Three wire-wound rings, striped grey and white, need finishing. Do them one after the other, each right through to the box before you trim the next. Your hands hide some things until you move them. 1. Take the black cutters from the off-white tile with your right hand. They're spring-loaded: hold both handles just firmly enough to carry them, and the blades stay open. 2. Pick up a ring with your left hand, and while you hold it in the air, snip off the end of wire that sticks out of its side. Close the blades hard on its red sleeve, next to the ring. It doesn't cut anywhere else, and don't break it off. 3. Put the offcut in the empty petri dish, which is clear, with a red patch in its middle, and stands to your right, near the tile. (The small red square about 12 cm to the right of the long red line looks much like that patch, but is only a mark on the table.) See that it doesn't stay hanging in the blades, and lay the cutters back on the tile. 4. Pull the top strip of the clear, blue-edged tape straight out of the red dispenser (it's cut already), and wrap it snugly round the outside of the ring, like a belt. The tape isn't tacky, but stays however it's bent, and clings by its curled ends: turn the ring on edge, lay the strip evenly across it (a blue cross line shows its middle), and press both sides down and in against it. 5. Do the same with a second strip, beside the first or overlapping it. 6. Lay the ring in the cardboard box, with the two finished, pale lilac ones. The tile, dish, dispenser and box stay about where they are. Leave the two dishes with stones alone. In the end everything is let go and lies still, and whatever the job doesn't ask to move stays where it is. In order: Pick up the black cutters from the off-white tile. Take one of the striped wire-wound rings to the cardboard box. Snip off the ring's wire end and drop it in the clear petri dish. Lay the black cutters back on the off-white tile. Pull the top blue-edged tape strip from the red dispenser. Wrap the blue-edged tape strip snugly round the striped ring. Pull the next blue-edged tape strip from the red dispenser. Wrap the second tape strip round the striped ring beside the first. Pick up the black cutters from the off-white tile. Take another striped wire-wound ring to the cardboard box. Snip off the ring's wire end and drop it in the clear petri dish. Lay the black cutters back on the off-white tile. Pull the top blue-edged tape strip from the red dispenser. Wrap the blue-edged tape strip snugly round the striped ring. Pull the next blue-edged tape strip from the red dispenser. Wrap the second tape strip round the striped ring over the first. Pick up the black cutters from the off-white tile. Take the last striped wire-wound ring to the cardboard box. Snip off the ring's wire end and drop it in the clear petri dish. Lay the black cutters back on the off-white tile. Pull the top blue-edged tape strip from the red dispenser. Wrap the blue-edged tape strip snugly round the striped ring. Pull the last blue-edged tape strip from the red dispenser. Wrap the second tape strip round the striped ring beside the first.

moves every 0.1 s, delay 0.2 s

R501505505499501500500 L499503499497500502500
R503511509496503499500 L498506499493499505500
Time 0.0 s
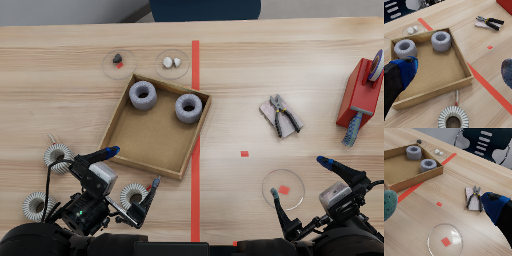C567 R539661296450525583584489553093e561622206 L470669303558531575578504438093e427629216

R505518518494504499500 L497510498488498508500
R506521523494505499500e512514519 L496511497485498509500
R507523526493505498495e513515523 L496511497484498510500
R506524524492504498495 L496510499485498511500
R506524525493505499495 L497510500485499511500
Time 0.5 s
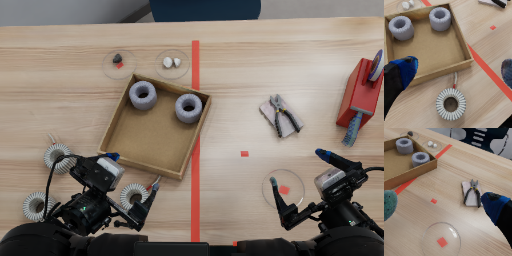C567 R541668304456533583587493549092e562627211 L468675301550555567580501440093e427630217

R507524525493506499500 L498510499485499510500
R507524526493506498500 L497510499485498510500
R506523526493506499500 L497510498485498510500
R505523526493506499500 L498510499485499510495
R506524526493506499500 L499511499484499509495
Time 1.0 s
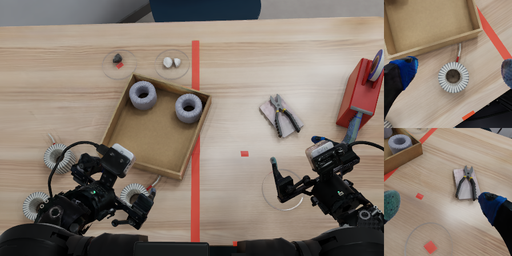C567 R544680316464544582590495542087e563636223 L465682299533581549582501443093e427635225

R506524526493506499494 L498511499484498509500
R506524525492506499494 L497512499484497510500
R505523525492506499495 L498512499484498510500
R505522524493505499500 L497512499485498510500
R503515515495503500500 L498507500491499506500e495502523
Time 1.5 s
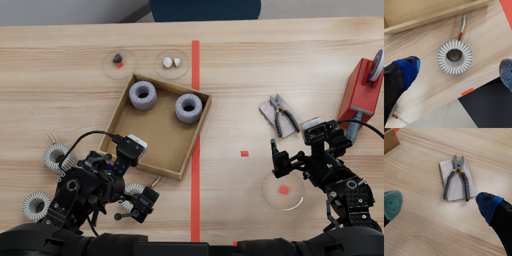C567 R548691329473554579594498534081e560643235 L463688297516596524583500445088e429642237

R503514512496503500500 L499506500492499505500e492498522
R502514512495503499500 L495507499491499507500
R501514513495503499500 L496507499492499506500
R502511511497503500500 L497506499493499504500
R501508506498502500500 L496503499495499503500e485489520
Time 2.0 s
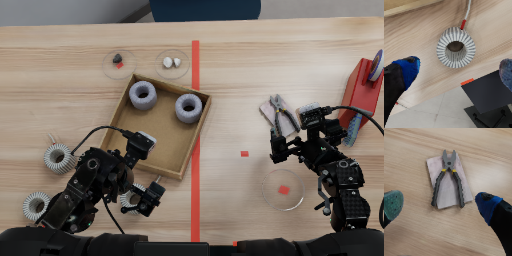C567 R549697336477560577596499529080e558646244 L463692296506599509585500447088e429644248

R500506503 L496504501497500503500e489491515
R500505504498501500500 L496506501498500503500
R500505504 L498507500
R500505505498501500500 L499507499498499501500
R500506504 L499508499e494494512
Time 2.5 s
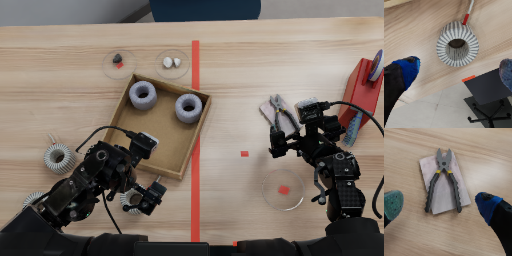C567 R550699338479562576596499527080e556646248 L462695295501600503585501447088e425641254

R499505504498501500500 L499507500498500501500e492492514
R499504502 L495503501
R499502501 L497500502
R499502500
hold
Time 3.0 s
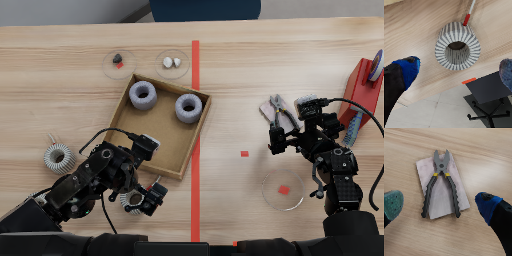C567 R551701340480563575596499526080e556646250 L462698295500600501585500447088e424640257

hold
hold
hold
hold
hold
hold
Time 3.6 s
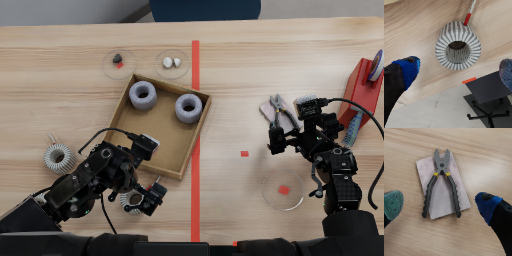C567 R550701340480563575597500526080e555646252 L462697295500600501585500447088e424640257

R499506504500500500493 L500508500500500500494
R499512508500500500493 L500516500500500500494
R498517507500500501495 L500522498500500501495
R499520503 L502523497
R499517499 L502517496e501500504
R499512498 L501511497e498498506
R500504500500500500471 L500505500500500500465
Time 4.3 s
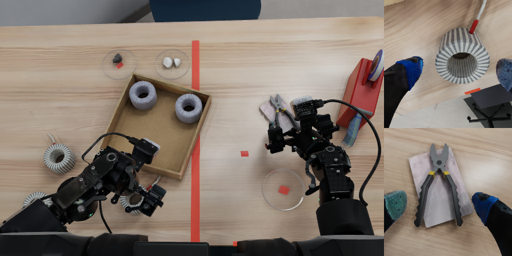C567 R550709342481564574597500525073e554646257 L462706295500600501585501448082e425641257

R500501501500500500471 L498502502500500500465
R499500501500500500483 L500500501500500500478
L500500501500500500486
L500500500500500500486
L500500500500500500486
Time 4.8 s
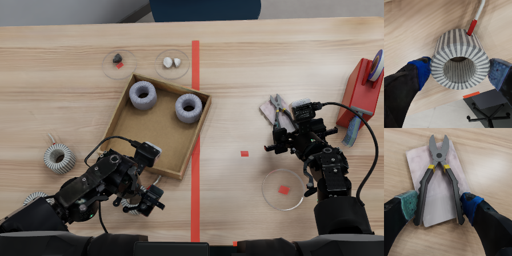C567 R550710342481564574597500525047e554646257 L462707295500600501585500448062e425640258

R499492499500499501500
R498484499499498502500
R498473496499498504500 L499493499502501497490
R501470489497497504500 L499485498504502493490
R497469482497496505500 L497474497506503488490
R494470478497495506500 L499467496508504485490
R490477470496494507500 L506469501510504485490
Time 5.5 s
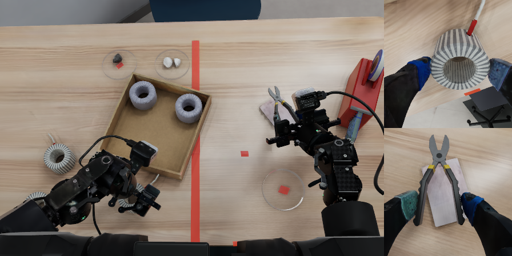C567 R548697341473564572595507530047e556646252 L461702294509599505584495446062e421637256

R490481467496494507500 L516474504509504484490
R490485466496495507500 L527480510508504484490
R491486466495495507500e516489474 L530485514508504486490
R494491475496496505500e516489482 L524491512506502490490
R495493475496496503500 L526490513506502489490
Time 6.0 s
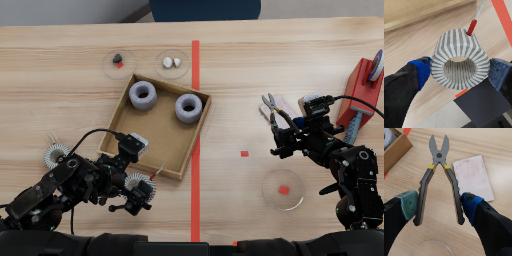C567 R541686328457562565590522538047e560644241 L469691298534592517578483439062e415631251

R490491471496495506500 L530489516507503487490
R493493475496496504500 L526490514506502489490
R494491475496496504500 L525490514506502489490
R491487470496495506500e516482481 L529488515508503486490
R494492476497496504500e516483486 L523490512506502489490
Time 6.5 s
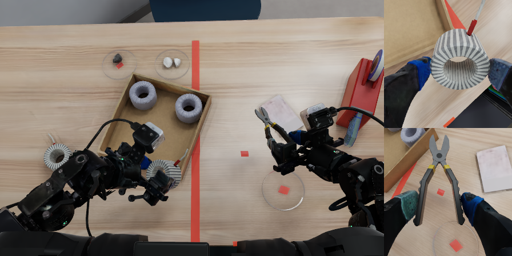C567 R537680319448561559585531543047e565639233 L481687304551583524571475434062e418635252

R493492475496496504500 L523491511505502489490
R489488470495496507500 L529488514507503486490
R493492476496496504500 L523490510506502489490
R493493479496496504500 L518492508505501492490
R492491479496496505500e512483491 L519493509505502491490
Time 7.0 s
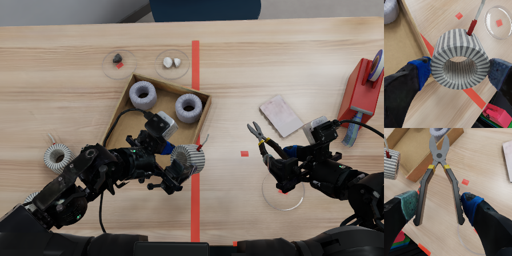C567 R533674308438558553578541546047e570633227 L493682310568567530562469429062e423639254

R491491478497496504500e513481491 L522491509505502490490
R495496484497497502500 L513494507504501494490
R493497490497497503500 L509496504503501496490
R491496494497497504500 L508496504502501497490
R490496495497497504500 L508496503502501497490
